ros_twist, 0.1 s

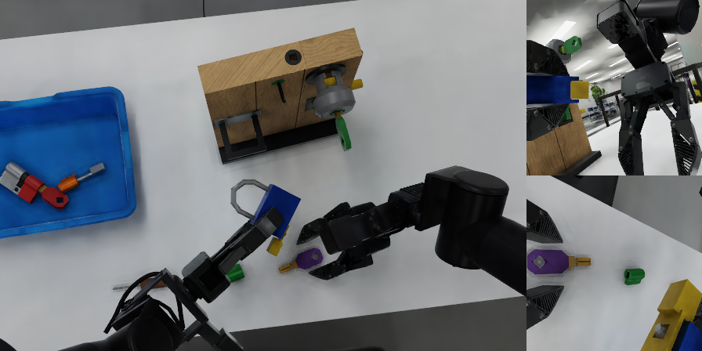R 335 -57 24, -15 58 -80, 97 26 1, 50. L 389 8 164, 59 -81 2, 26 17 -95, 28. Camera 233 38 1178, 22 -2 -98, -11 -99 0

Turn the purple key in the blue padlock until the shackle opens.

right_twist: {linear: {x: -0.007, y: 0.007, z: -0.009}, angular: {x: 0.00, y: 0.00, z: 0.00}}
right_gripper: {position: 0.048}
left_twist: {linear: {x: 0.000, y: 0.000, z: 0.000}, angular: {x: 0.00, y: 0.00, z: 0.00}}
left_gripper: {position: 0.000}
